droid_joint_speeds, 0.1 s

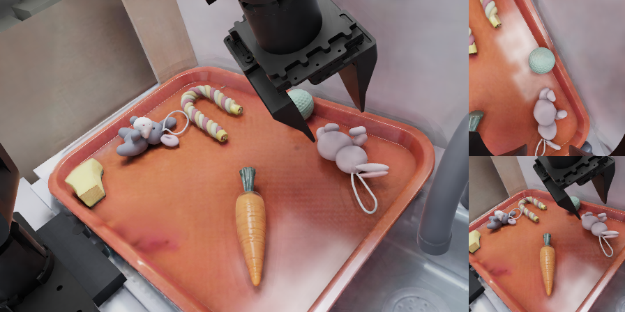R joints -30 95 64 -46 -16 -92, 298 -168 85, 32 13 -94, 86 -45 23, 51. Camera 45 -373 347, 41 63 -66, 69 -69 -24

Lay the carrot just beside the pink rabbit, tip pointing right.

[0.38, -0.08, -0.15, -0.51, 0.72, 1.03, 0.31]
